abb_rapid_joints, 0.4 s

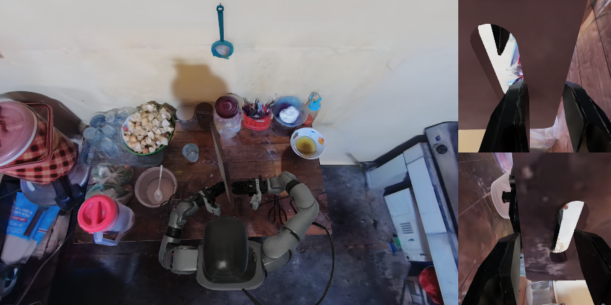R joints -79 -57 97 22 -27 -61 -45, 251 -18 159, -1 100 -6, 25 6 97, 42. L joints -11 32 -7 -18 34 -33 -29, 268 12 144, 50 -86 -8, -28 -7 -96, 26. Camera 8 -3 1114, 38 -1 -92, -4 -100 -1
T_ROB_R: MoveAbsJ [-78.5,-56.7,96.8,21.9,-27.2,-60.6,-44.7], vmax, fine, tool0;
T_ROB_R: g_MoveTo 41.8;
T_ROB_L: MoveAbsJ [-10.6,31.7,-6.9,-17.7,33.8,-33.3,-28.8], vmax, fine, tool0;
T_ROB_L: g_MoveTo 25.6;

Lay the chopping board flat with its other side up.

T_ROB_R: MoveAbsJ [-71.5,-74.4,93.7,20.8,-47.7,-61.4,-61.1], vmax, fine, tool0;
T_ROB_R: g_MoveTo 79.8;
T_ROB_L: MoveAbsJ [-13.1,36.0,-6.6,-17.2,32.3,-33.5,-33.1], vmax, fine, tool0;
T_ROB_L: g_MoveTo 0.0;
